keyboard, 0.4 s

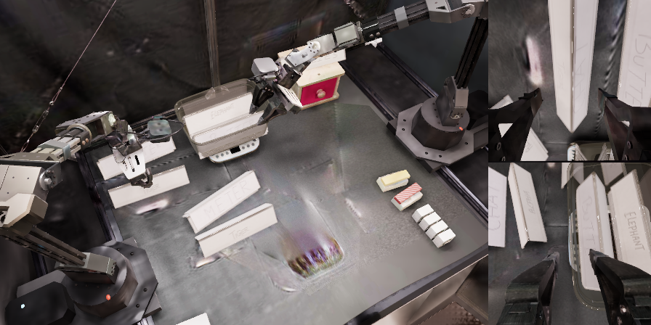R 31 780 676, -63 71 -31, -43 1 90, 34. L -252 853 554, 17 98 6, -38 1 92, 63. Camera 928, 0 82 57, 100 0 0

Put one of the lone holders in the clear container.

R> x1
